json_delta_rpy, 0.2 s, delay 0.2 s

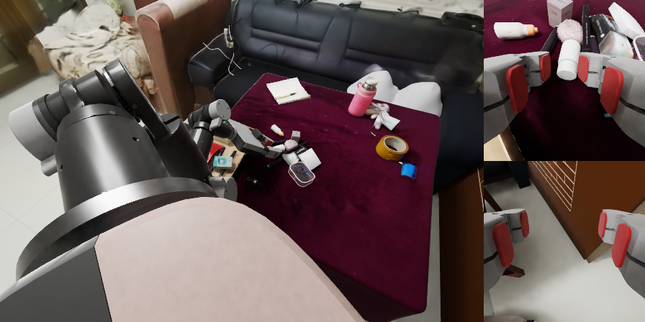R 538 -417 41, 75 -1 -66, -1 -100 1, 106. L 508 547 23, 73 -6 -68, -9 -100 0, 46. Base. Head 58 52. Camera 42 66 776, 33 52 -79, 85 -53 0

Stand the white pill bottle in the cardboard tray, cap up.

{"left": {"position": {"x": 1.6, "y": -0.3, "z": -0.1}}}
